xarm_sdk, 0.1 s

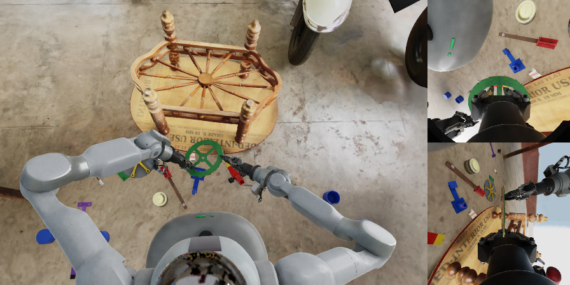R 449 -70 300, 51 75 -43, 26 34 90, 6. L 413 62 268, -9 -53 -85, 71 56 -42, 27. Camera 149 -5 1426, 31 -3 -95, -1 -100 2
right.set_servo_cartesian([448.5, -70.1, 299.5, 115.3, -1.3, 145.1])
right.set_gripper_position(56)
left.set_servo_cartesian([413.3, 62.5, 267.8, -153.4, 19.0, 137.7])
left.set_gripper_position(236)

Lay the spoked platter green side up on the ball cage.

right.set_servo_cartesian([448.3, -69.8, 299.6, 115.3, -1.4, 145.1])
right.set_gripper_position(0)
left.set_servo_cartesian([414.7, 63.2, 267.0, -153.7, 18.8, 137.4])
left.set_gripper_position(14)
